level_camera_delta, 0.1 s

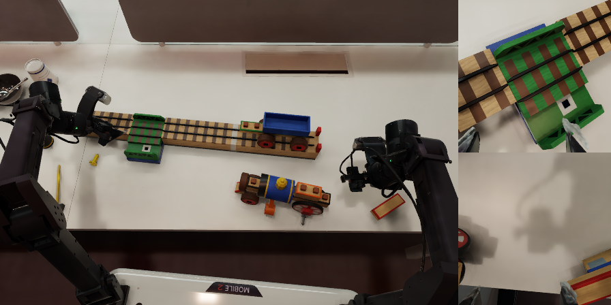R 340 753 272, -7 99 12, 100 6 6, 51. L -333 752 440, 48 80 36, 79 -22 -57, 63. Camera 878, 0 90 44, 100 0 0

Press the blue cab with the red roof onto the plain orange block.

R514507500499514498501 L472507509497486504501
